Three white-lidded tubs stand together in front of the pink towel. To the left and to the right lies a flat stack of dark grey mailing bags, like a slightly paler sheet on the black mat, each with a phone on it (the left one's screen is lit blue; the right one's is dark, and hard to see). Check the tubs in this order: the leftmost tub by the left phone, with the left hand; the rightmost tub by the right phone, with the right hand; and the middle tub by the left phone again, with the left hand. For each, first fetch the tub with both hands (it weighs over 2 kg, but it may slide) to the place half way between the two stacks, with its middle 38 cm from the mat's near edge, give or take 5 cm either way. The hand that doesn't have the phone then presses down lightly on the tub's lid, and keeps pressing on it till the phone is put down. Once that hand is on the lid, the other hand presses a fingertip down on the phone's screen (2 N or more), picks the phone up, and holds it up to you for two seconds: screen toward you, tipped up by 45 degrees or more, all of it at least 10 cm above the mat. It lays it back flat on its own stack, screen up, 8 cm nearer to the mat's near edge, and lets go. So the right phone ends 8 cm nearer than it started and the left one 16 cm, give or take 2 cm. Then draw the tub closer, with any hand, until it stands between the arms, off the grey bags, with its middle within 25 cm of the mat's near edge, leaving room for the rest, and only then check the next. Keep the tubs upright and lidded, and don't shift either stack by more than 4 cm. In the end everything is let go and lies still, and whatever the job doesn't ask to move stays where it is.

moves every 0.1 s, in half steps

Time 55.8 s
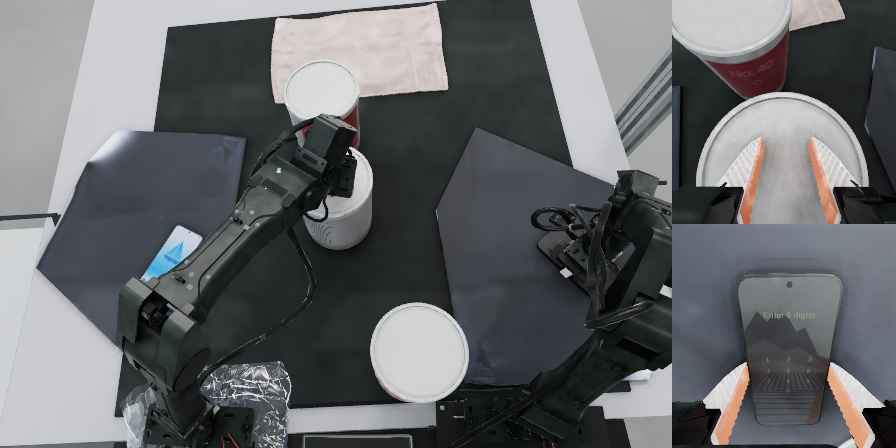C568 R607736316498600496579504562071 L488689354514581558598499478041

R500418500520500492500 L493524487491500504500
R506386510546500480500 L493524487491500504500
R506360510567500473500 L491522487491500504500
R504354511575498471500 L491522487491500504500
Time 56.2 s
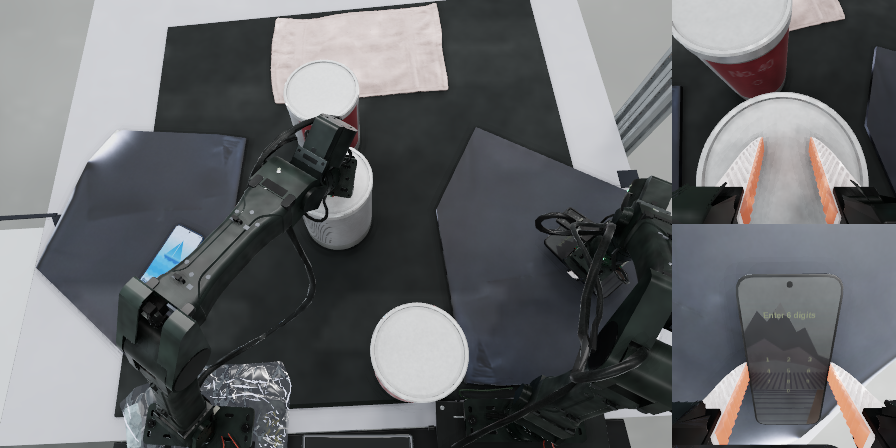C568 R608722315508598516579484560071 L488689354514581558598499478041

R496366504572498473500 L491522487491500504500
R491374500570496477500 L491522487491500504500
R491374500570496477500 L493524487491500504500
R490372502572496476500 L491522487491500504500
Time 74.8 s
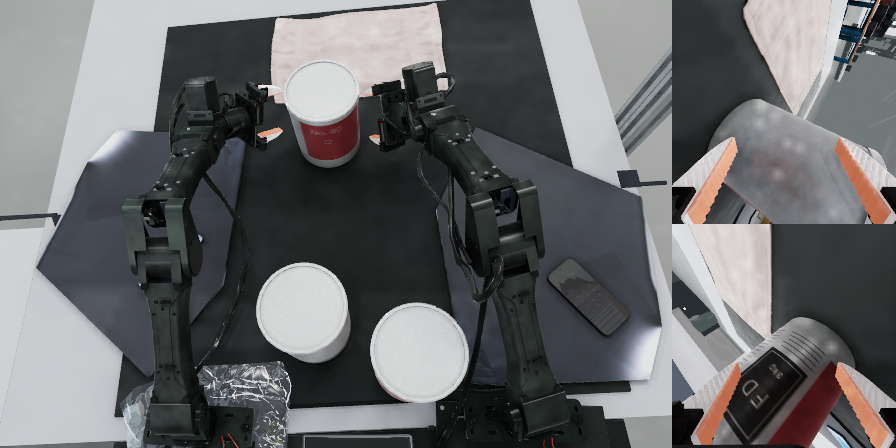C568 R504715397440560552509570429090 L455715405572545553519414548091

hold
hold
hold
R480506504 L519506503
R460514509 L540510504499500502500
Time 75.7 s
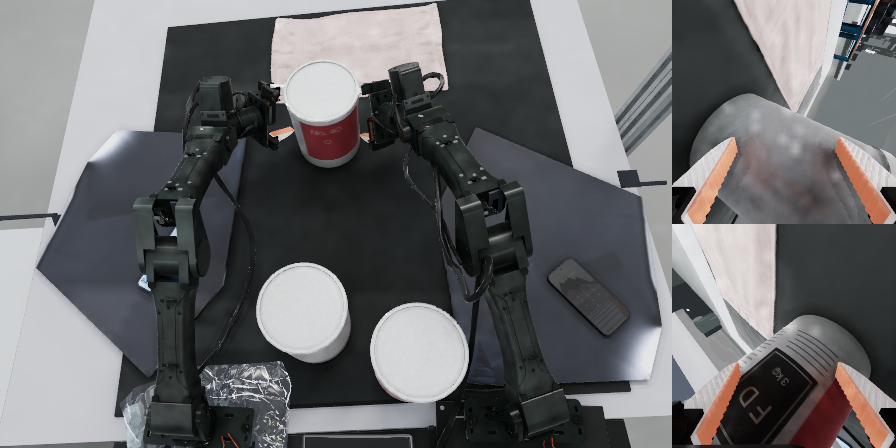C568 R499716400441560555508571431090 L461715406572545553518414548091

R391462459507470517500 L613494440495534488500
R364450445512460521500 L642490421493544483500
R369456432508460520500 L641492414494544486500
R370460424506460519500 L638492408494546486500
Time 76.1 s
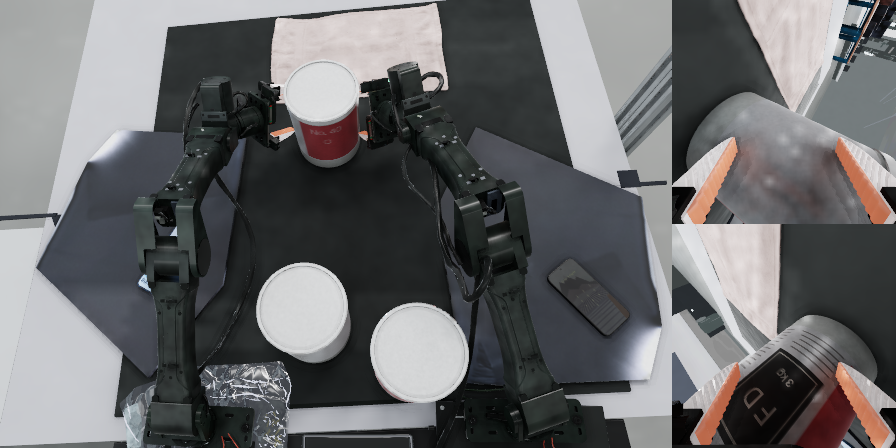C568 R499716401441558556507573432090 L461715406572544553516415549091

R374462408504458520500 L636494394495546488500
R376464391499460520500 L635494378493548487500
R381466371494460517500 L637494361493550487500
R386466358489460517500 L640494351493552487500
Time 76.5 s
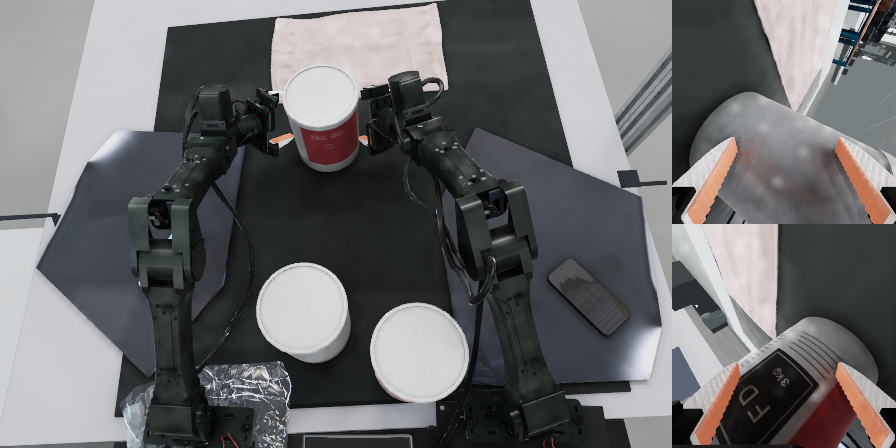C568 R498717397440556557507575434090 L461716401571545554515415550091

R390462349491460518500 L638492341493552487500
R395458344496460518500 L634488335496550487500
R399456340496460516500 L630486330497550487500
R402452339496460516500 L627484327497550487500
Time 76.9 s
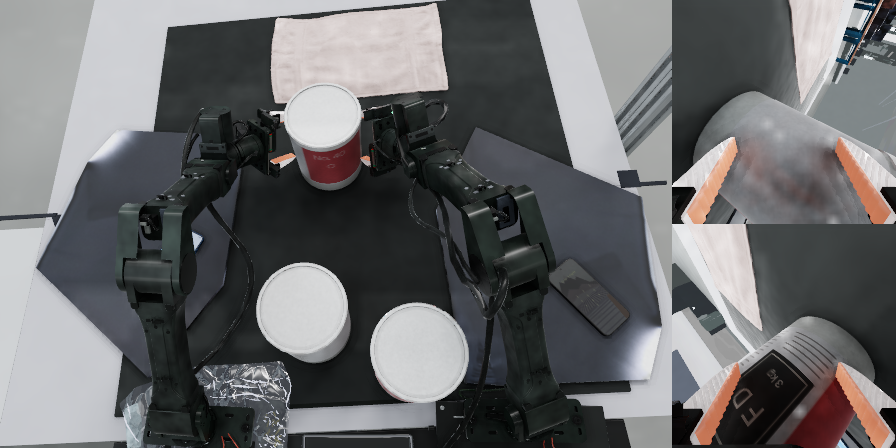C568 R500718384440557556506573432090 L462717388572545553515415551091

R403448340500460518500 L623482327497550487500
R406446343503460517500 L619478329499548488500
R408444344503462517500 L616476330499548488500
R412442346503462517500 L612474330499548488500
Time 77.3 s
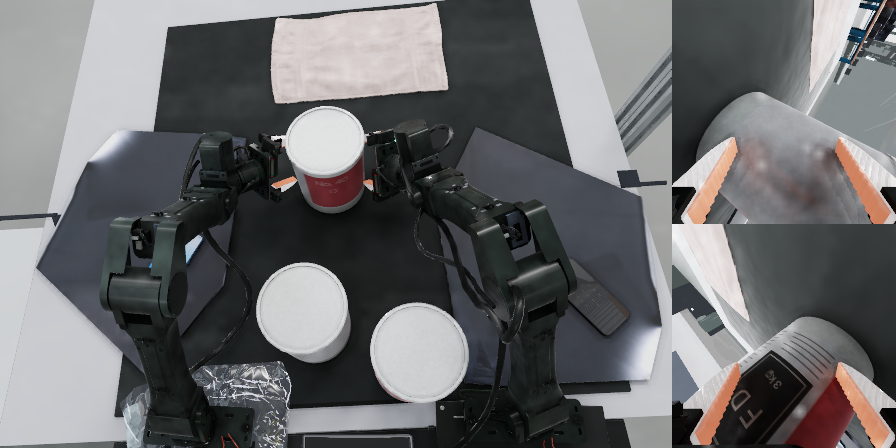C568 R501718371441558556506572431090 L463718375571546553515416552091

R415442348504460518500 L609472331500550487500
R417440349504460518500 L607470332502550487500
R418440360504460518500 L604470342503550486500
R419440372506460519500 L601468352504548487500
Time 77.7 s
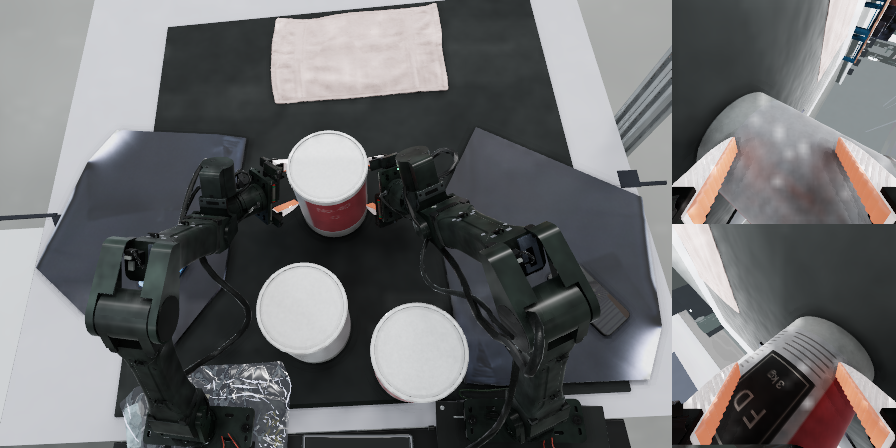C568 R502718356441559556506572431090 L464718360571547553515417554091

R417440389506460519500 L598468370504548487500
R418440401505460521500 L596466380504548487500
R417442416505460521500 L595466395505550485500
R414442426505460521500 L595466404505550485500
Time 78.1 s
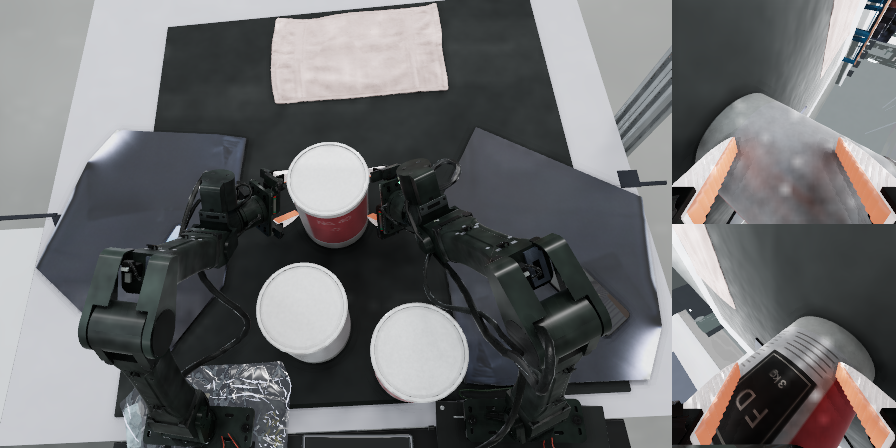C568 R502717351442559556506572431090 L464718355570547553515417554091

R416442431505460521500 L594466411505552485500
R415442433505460521500 L593466412505552485500
R415442433505460521500 L593466412505552485500
R415442433507460521500 L595466413505552485500
R415442433507460521500 L593466412505552485500
R415442433505460521500 L593466412505552485500
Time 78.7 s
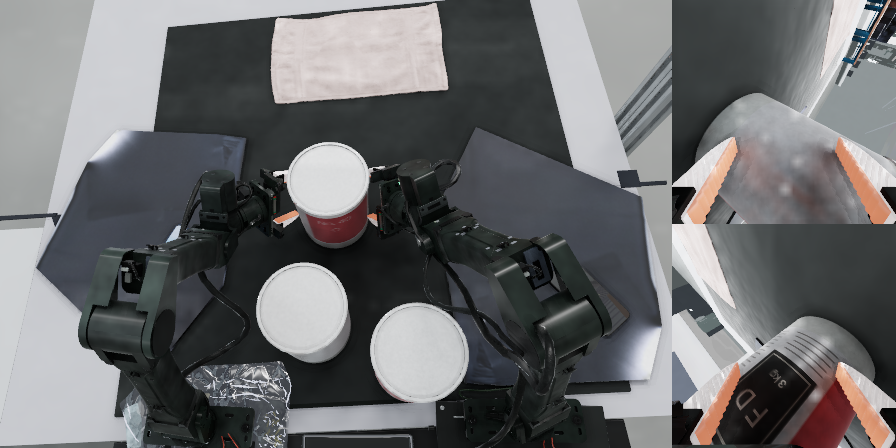C568 R502717351442559556506572431090 L464718355570547553515417554091

R415442433505460521500 L595466413505552485500
R415442433505460521500 L595466413505552485500
R445456450502470514500 L564468440507540490500
R474468467501478507500 L533472470509530496500
R502480483499486502500 L505474498511520501500
R528492498496494496500 L476476526513508504500
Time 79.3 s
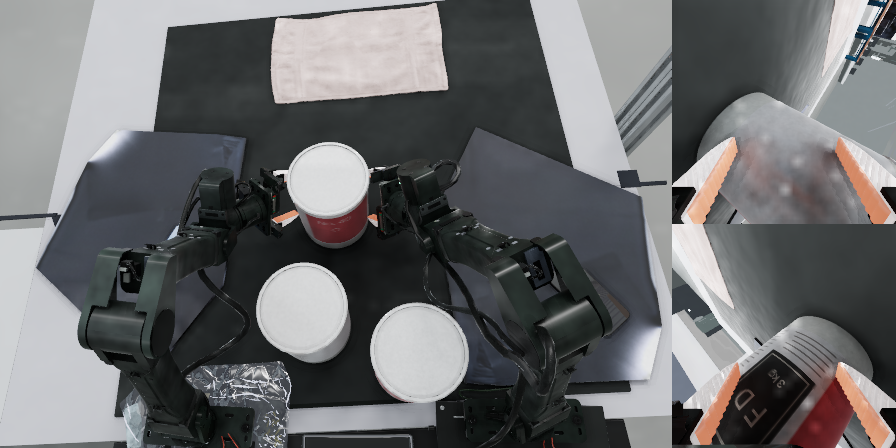C568 R502718350442560555507571429090 L465717356571547552517417553091

R542476510503488490500 L468476520514510507500
R550452521512482486500 L462486505509514513500
R561412535525468477494 L446492491507520521500
R563382538536456469494 L439480487513528527500
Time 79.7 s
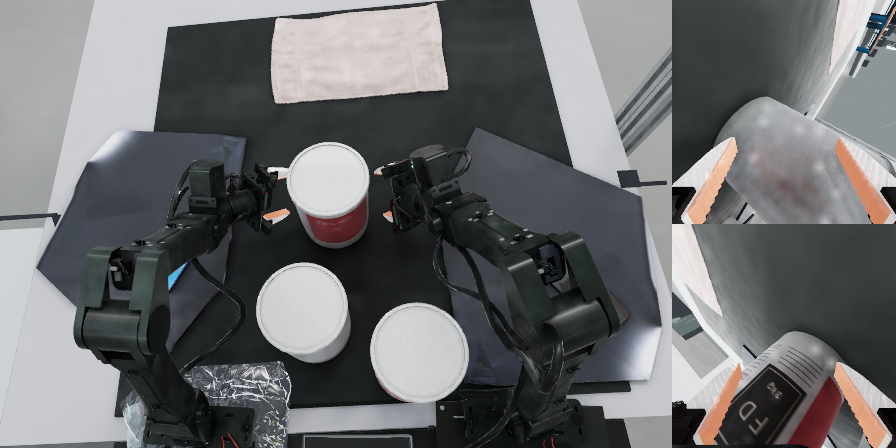C568 R511716352445568548520566428086 L459718355572554544526420555091

R541352534547448463488 L434470489520532528494
R518344527553442462488 L436462490526536529494
R491356509552440459488 L434462489529540530491
R478370500551440456488 L433466487529544532493
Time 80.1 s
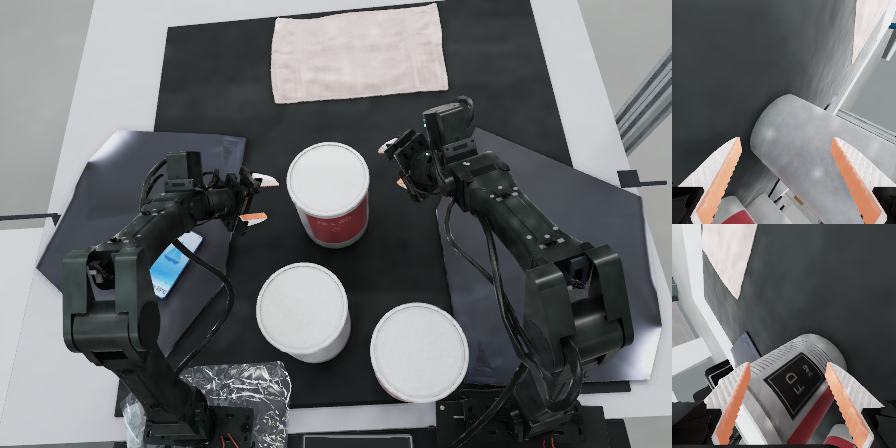C568 R514700357446570546546571446070 L451717352571562533542425552082

R469386491550444454488 L428472484529546535489
R455394487551444452488 L424484482529548537492
R453410483549446451488 L416502476526550542488
R455422482547448450488 L410514470523554547491
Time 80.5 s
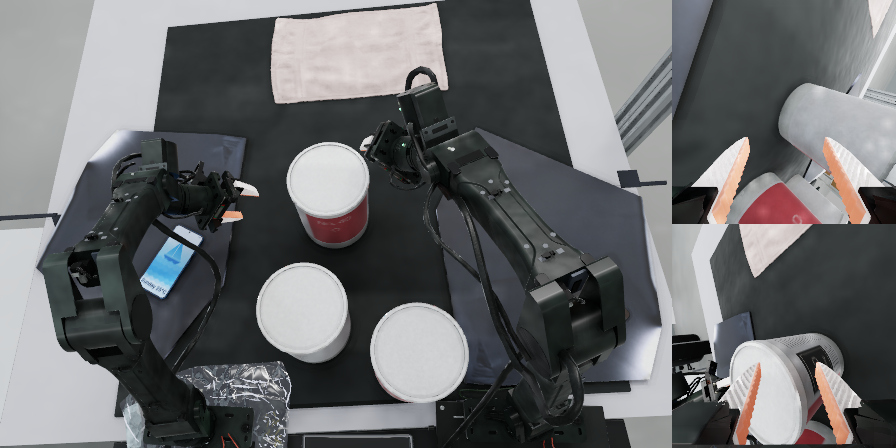C568 R505685356449573545575564481049 L439714347566572520564432535066

R456444480546450449489 L403518467521558551488
R455464482542450447494 L398520462521560553491
R455488482541452445500 L394522461520560555488
R456504485539452444500 L392522457516562557490
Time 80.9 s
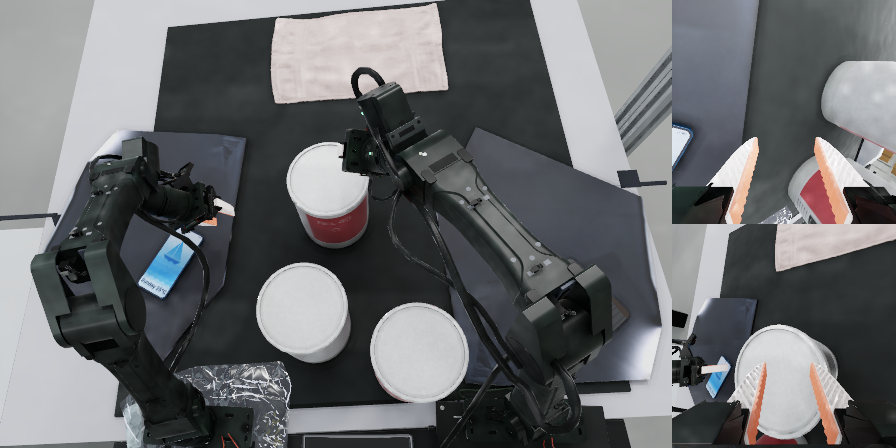C568 R495679352454574549588545515041 L426716342552585509585448511050

R457520483538452443500 L389522453512562557490
R458524486538452443500 L388522451509562558494
R459526488536454446500 L387520448507560557500
R459526493537456449500 L387516444504560558500
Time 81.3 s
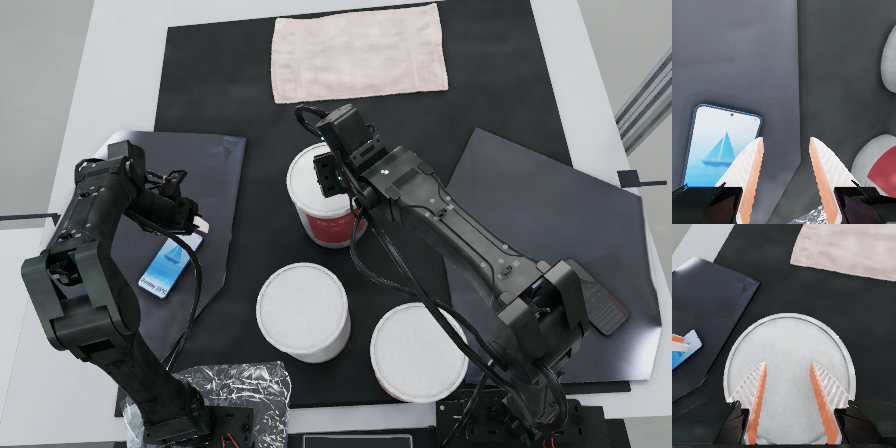C568 R486684349461577551589517543041 L412720337529596502594471483042

R476528499527470464500 L397512437501554552500
R493532505516484477500 L408506438501550547500
R508540506507494486500 L423498448502542541500
R513554502501496489500 L434494453501534534500
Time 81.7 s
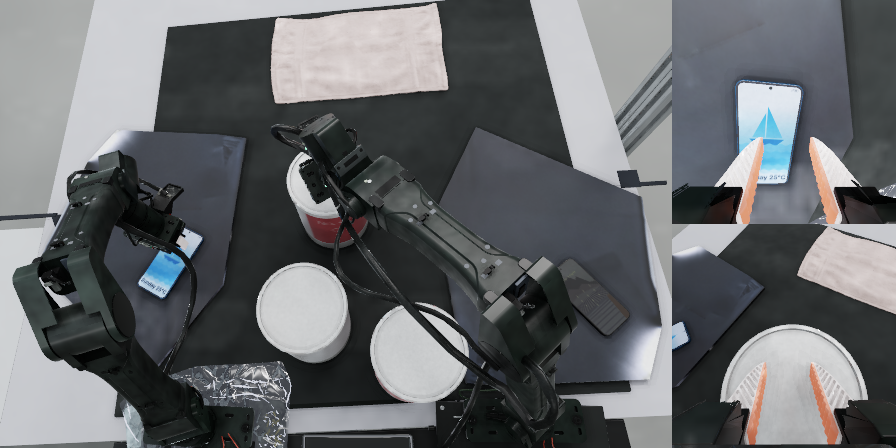C568 R481685351462574556585505552041 L401723331509600499592491461042

R513562496496498489500 L449492459498524526500
R514560494495498488500 L460492464498518521500
R514548494494498490500 L472490470497512514500
R514534494496498491500 L480488472499508511500
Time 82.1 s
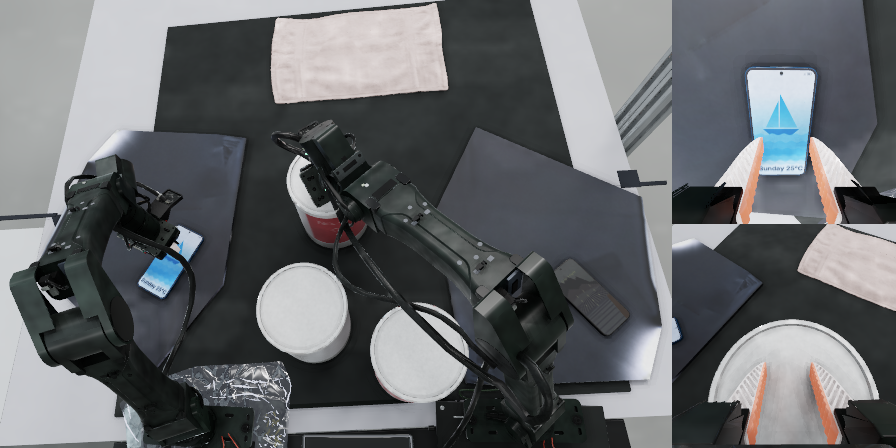C568 R481689352463574556585503552041 L398724329502600498589497454042

R515532492496498491500 L484486474498504508500
R515532492495498493500 L486486475499502506500
R515532492495500493500 L485486477499500506500
R515532492495500493500 L487486476
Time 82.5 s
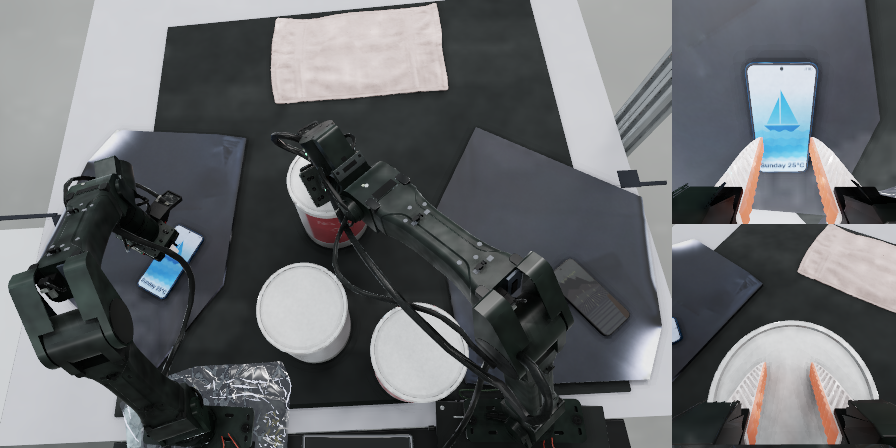C568 R481689352463573557585503553041 L397723328501600499588499453042

R516532490495500493500 L489488481
R515532487493500492500 L495496488
R515530487493500492500 L497502492
R516530490493500492500 L500502496
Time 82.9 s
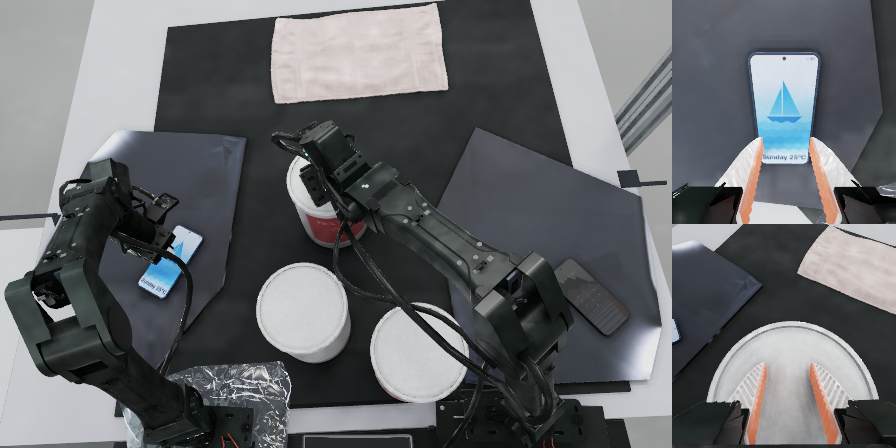C568 R481689352462573557585502553041 L396722326499600499588500453042

R516530490493500492500
R514530489493500492500
R513530488493500492500
R514530489493500492500 L499518497
R514530489493500492500 L497536496
R514530489492500494500 L498548495
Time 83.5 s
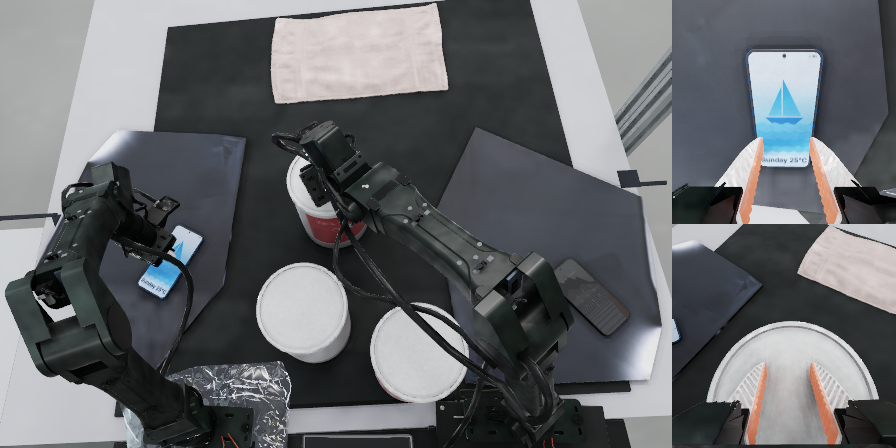C568 R481689352462573557585502553041 L395725326498600499588501453042

R514530489492500494500 L500554496
R513530488493500492500 L503554495
R513530487493500492500 L504556493493500496500
R513530488492500494500 L504554493493500496500
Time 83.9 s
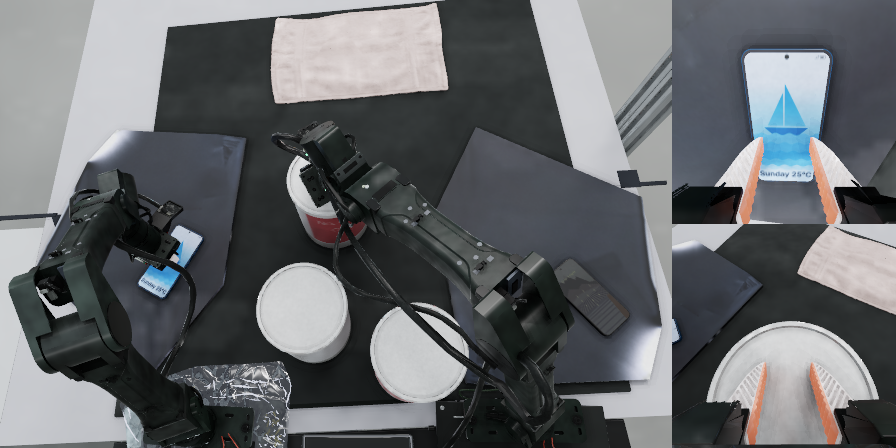C568 R481689352462573557585502553041 L395730326498600501588502453042

R514530489492500494500 L503552495495500497500
R514530489493500492500 L504540493495500497500
R513530488493500492500 L504530493493500496500
R513530488493500492500 L504524496495500497500
